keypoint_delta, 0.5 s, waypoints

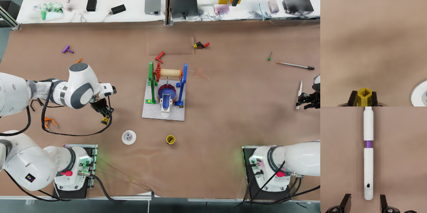R 795 880 301, -3 100 -5, 91 1 -41, 39. L -324 855 242, 2 96 -28, 94 -12 -33, 18. Camera 930, -3 94 33, 100 3 0

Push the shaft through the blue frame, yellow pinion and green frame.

R500521501501501503510499501 L500500500483502506517498494
